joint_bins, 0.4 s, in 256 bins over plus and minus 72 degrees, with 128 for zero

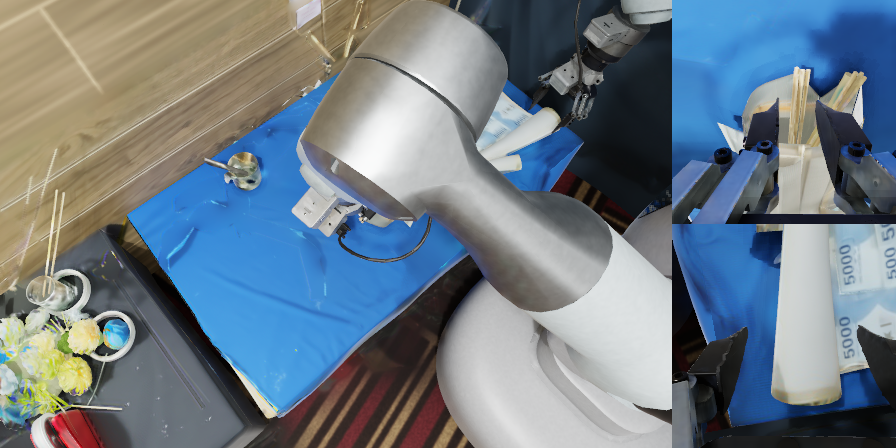R joints 10 6 -62 117 26 -31 -50, 322 -259 81, 5 34 -94, 98 -18 -1, 69. L joints 111 70 -38 -105 98 -1 -24, 417 179 85, 1 -26 -97, 100 5 -1, 22. Camera 165 466 930, 29 -25 -92, -67 -75 -1

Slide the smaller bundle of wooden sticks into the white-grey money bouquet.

137 122 135 133 128 123 112 194 112 123 134 125 131 129 116 154
